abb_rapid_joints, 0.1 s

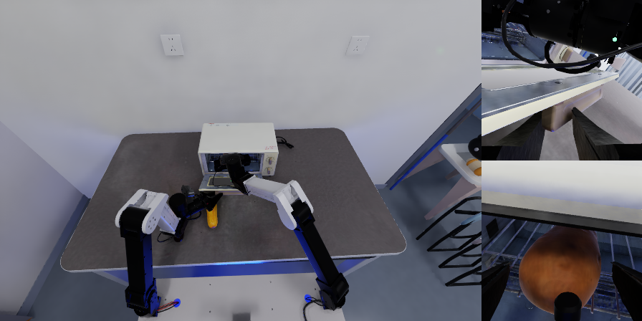R joints 36 137 102 19 24 6, 582 33 113, 94 19 -30, 20 -98 1, 93. L joints -13 120 36 79 44 -26, 385 83 86, 52 -85 -8, -71 -48 51, 24. Camera -83 3 848, 66 -2 -75, -4 -100 0
T_ROB_R: MoveAbsJ [35.6,137.0,102.5,19.3,24.1,5.8], vmax, fine, tool0;
T_ROB_R: g_MoveTo 92.9;
T_ROB_L: MoveAbsJ [-12.8,120.3,36.1,79.2,44.1,-26.0], vmax, fine, tool0;
T_ROB_L: g_MoveTo 24.2;

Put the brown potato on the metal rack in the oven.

T_ROB_R: MoveAbsJ [36.7,132.1,94.6,22.4,25.2,5.8], vmax, fine, tool0;
T_ROB_R: g_MoveTo 94.0;
T_ROB_L: g_MoveTo 13.6;
